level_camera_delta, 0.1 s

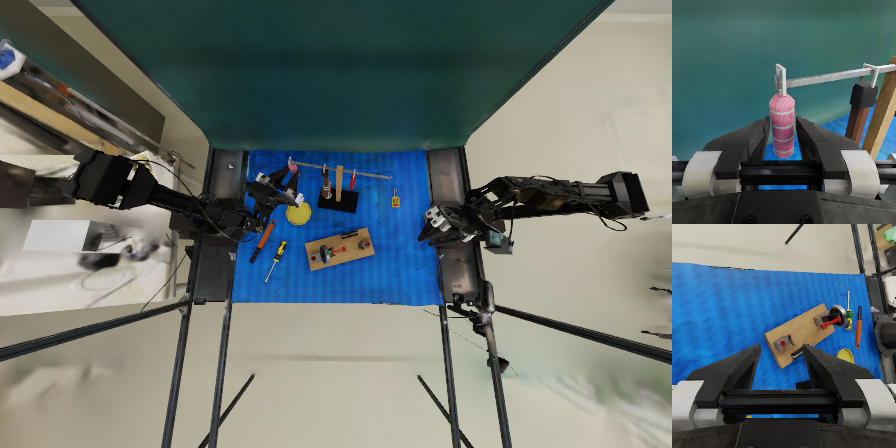R 261 533 59, -54 69 -48, -83 -51 20, 44. L -138 562 291, 48 0 88, 88 3 -48, 23. Camera 802, 0 98 20, 100 0 0

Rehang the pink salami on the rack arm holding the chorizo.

R500500500500500500501 L487500502500500500488
